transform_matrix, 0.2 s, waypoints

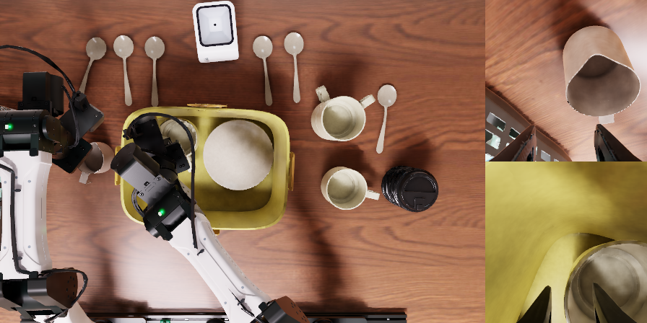R 431 116 98, 45 23 -87, 37 -93 -5, 26. L 417 287 122, -19 14 -97, -59 -81 0, 38. Camera 458 -52 1018, -7 -1 -100, 1 -100 1
right matrix: 0.814 0.373 0.446 0.431 0.299 -0.926 0.230 0.116 0.499 -0.054 -0.865 0.098; gripper: 0.026
left matrix: 0.787 -0.587 -0.189 0.417 -0.571 -0.809 0.138 0.287 -0.233 0.000 -0.972 0.122; gripper: 0.038

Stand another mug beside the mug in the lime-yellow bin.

right matrix: 0.863 0.242 0.443 0.437 0.144 -0.959 0.244 0.112 0.484 -0.147 -0.863 0.171; gripper: 0.027
left matrix: 0.789 -0.584 -0.188 0.416 -0.569 -0.811 0.134 0.288 -0.231 0.002 -0.973 0.120; gripper: 0.037
